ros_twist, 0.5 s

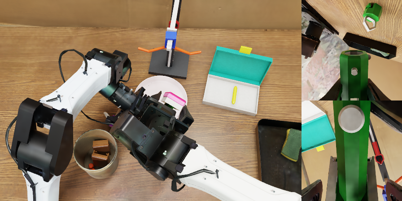R 313 -62 244, 87 -27 -40, 40 87 30, 69. L 293 -22 157, -43 -76 -48, 89 -28 -35, 24. Camera -2 -2 867, 46 -1 -89, 1 -100 1

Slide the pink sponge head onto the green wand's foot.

right_twist: {linear: {x: -0.090, y: 0.000, z: 0.098}, angular: {x: 0.02, y: 0.01, z: -0.02}}
right_gripper: {position: 0.070}
left_twist: {linear: {x: 0.000, y: 0.001, z: 0.002}, angular: {x: 0.00, y: 0.00, z: 0.00}}
left_gripper: {position: 0.000}
